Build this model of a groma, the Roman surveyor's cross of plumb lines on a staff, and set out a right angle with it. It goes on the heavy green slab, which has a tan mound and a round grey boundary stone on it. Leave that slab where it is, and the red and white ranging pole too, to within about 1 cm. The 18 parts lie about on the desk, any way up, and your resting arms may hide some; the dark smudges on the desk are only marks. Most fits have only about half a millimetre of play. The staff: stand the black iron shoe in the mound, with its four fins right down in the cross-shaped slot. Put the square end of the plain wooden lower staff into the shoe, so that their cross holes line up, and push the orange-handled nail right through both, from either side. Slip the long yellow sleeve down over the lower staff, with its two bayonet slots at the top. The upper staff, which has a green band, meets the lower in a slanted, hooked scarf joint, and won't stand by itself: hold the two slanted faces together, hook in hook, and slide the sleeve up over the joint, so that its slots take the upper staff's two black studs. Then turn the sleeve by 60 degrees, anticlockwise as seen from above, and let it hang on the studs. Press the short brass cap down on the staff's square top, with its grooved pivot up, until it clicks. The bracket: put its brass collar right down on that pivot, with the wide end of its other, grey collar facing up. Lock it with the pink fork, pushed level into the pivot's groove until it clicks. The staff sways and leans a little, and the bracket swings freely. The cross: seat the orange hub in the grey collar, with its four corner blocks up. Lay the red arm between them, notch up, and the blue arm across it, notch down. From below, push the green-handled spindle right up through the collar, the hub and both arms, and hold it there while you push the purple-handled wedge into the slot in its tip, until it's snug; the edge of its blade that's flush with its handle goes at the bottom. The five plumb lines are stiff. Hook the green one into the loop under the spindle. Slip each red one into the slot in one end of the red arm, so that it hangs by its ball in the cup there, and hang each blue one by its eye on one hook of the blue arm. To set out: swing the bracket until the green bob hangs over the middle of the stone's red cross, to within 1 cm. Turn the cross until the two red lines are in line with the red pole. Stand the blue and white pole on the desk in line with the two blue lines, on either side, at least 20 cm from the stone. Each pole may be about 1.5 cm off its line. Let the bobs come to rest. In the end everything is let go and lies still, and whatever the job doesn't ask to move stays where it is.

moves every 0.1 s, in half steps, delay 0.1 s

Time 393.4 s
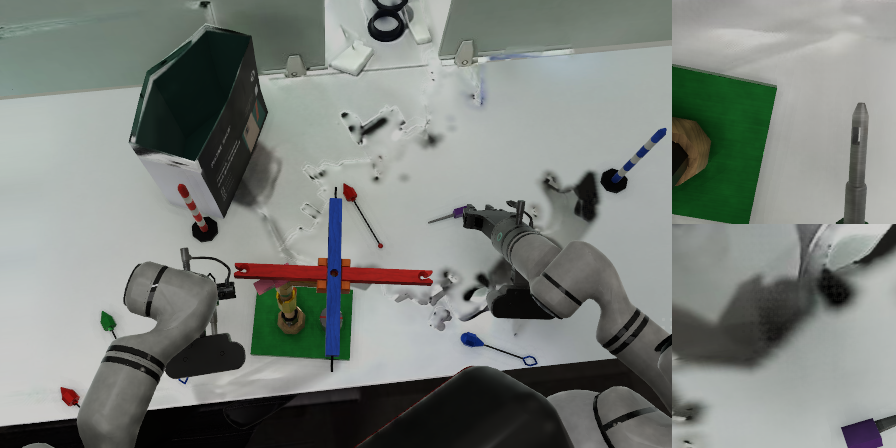C570 R563741346491580559401488501027e608674261 L454737307495597526401499483019e446646236

R504498512485530507500
R509502510482532508500
R502502507481532510500
R500502506482532508500
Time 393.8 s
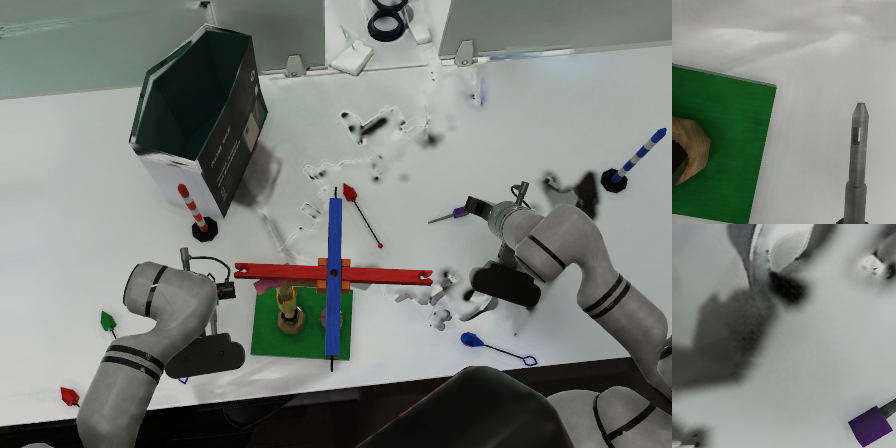C570 R565741348500587550405484527027e603675271 L454737307495597526401499483019e446646236

R500502506482532508500e479494556
R500502504481532510500e485488556
R510498512485530507500
R507500511485532507500
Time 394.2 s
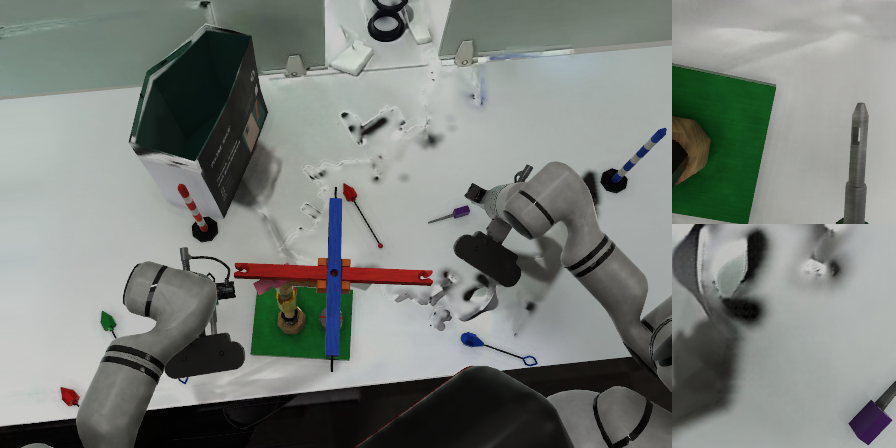C570 R566742349505593537416484551027e598675281 L454737307494596526401499484019e446646236

R503500508482532508500
R503500508482530508500
R505500508482532508500
R505500508482532508500
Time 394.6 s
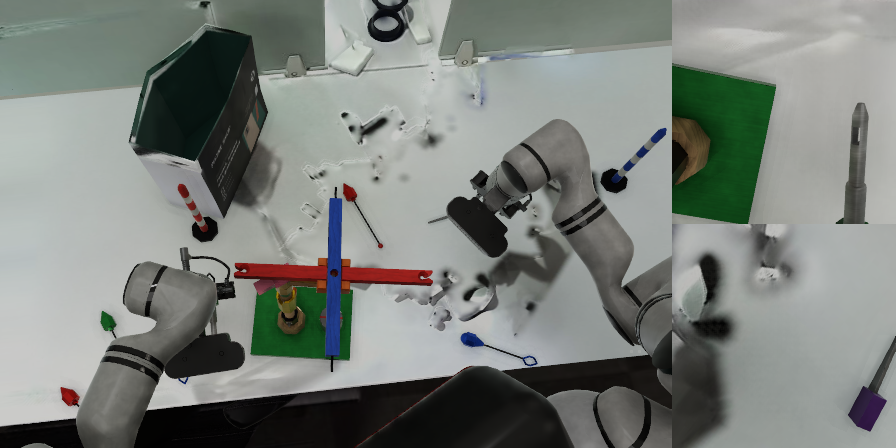C570 R568742350506597523432487572027e592672289 L454737307494596526401499484019e446646236

R505498510484532509500
R505498508484532509500
R505498508482532508500
R505498510482532508500
